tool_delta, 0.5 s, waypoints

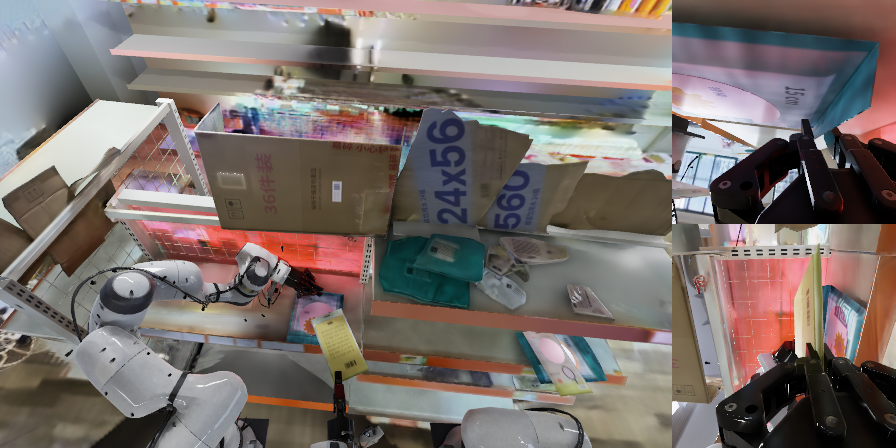R 39 1025 269, -4 4 100, 0 100 -4, 8. L -30 1106 599, 81 58 -14, 9 12 99, 19. Camera 1138, 2 76 65, 100 -3 0

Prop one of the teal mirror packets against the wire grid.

R500500500500500500492 L502508503497501504481
